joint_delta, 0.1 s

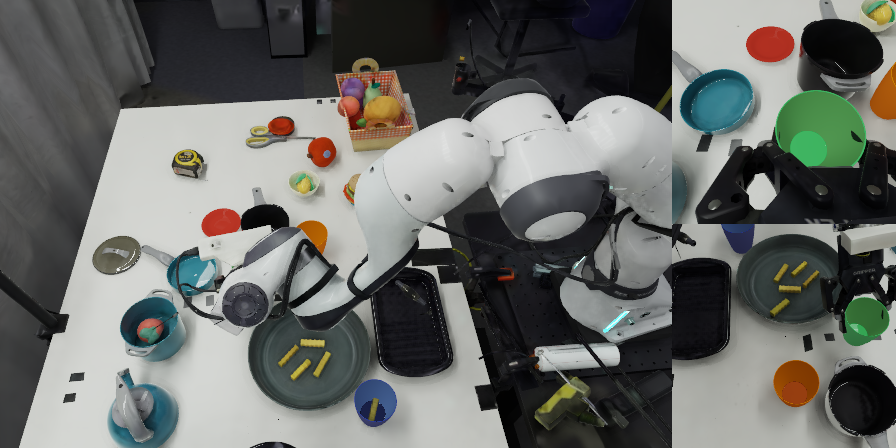R joints 9 51 -11 -87 -46 132 -63, 708 -133 80, 8 -65 -75, -99 -14 2, 73. Camera 584 453 974, -6 -62 -78, -100 9 0

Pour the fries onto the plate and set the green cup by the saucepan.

R515546483543486491535460
